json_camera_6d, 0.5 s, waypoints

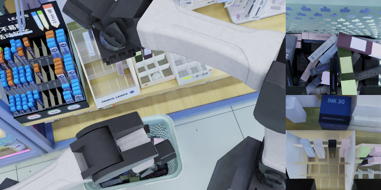R -57 -82 717, -16 -9 98, 93 -33 13, 11. L -7 242 1033, -8 8 99, 97 -20 9, 21. Camera 775, 0 -37 -93
{"right": {"position": [-0.057, -0.082, 0.717], "rotation": [-0.315, -0.939, -0.137, 0.935, -0.332, 0.126], "gripper": 0.011}, "left": {"position": [-0.007, 0.242, 1.033], "rotation": [-0.211, -0.976, 0.057, 0.974, -0.205, 0.093], "gripper": 0.021}}

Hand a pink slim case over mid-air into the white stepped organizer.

{"right": {"position": [-0.056, -0.077, 0.730], "rotation": [-0.318, -0.938, -0.134, 0.934, -0.335, 0.125], "gripper": 0.000}, "left": {"position": [-0.009, 0.240, 1.039], "rotation": [-0.201, -0.978, 0.063, 0.976, -0.194, 0.094], "gripper": 0.022}}
